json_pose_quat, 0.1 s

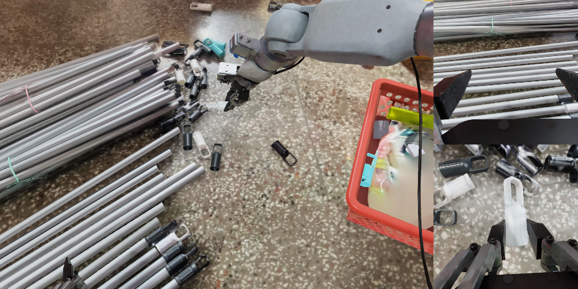R 588 -330 70, 33 25 -91, 72 -69 7, 27. L 422 209 232, 81 -12 -57, -14 -99 0, 101. Camera 198 28 707, 41 -33 -85, -64 -77 0
{"right": {"position": [0.588, -0.330, 0.070], "rotation": [0.049, -0.897, -0.388, -0.205], "gripper": 0.027}, "left": {"position": [0.422, 0.209, 0.232], "rotation": [0.034, 0.883, -0.064, 0.463], "gripper": 0.101}}

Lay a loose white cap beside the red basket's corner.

{"right": {"position": [0.586, -0.330, 0.069], "rotation": [0.049, -0.898, -0.386, -0.206], "gripper": 0.000}}
